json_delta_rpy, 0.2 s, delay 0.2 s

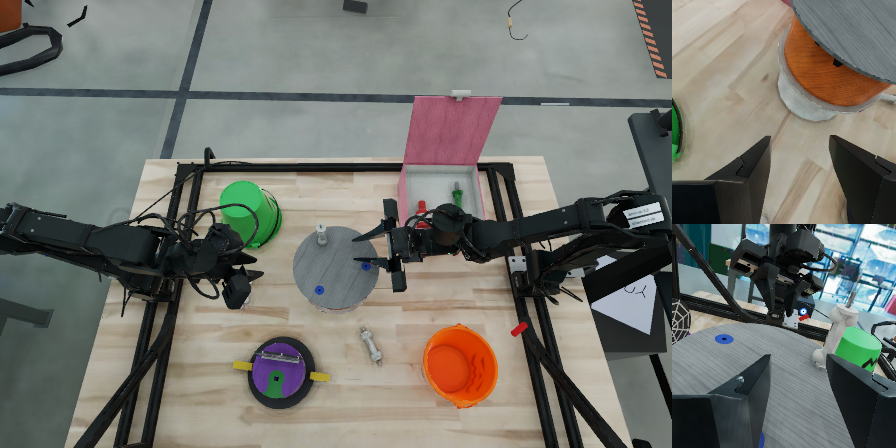R 26 -30 221, -3 99 -16, 97 7 24, 35. L 7 194 170, 19 -68 -71, -84 -48 24, 37. Camera -254 5 919, 44 1 -90, -1 -100 -2

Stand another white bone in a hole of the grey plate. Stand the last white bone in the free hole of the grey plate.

{"right": {"position": {"x": -8.9, "y": -5.3, "z": 0.6}, "rotation": {"roll": -2.2, "pitch": -2.9, "yaw": 3.2}, "grip": 0.45}, "left": {"position": {"x": 0.3, "y": 4.1, "z": -8.1}, "rotation": {"roll": 2.8, "pitch": 2.3, "yaw": 3.1}}}
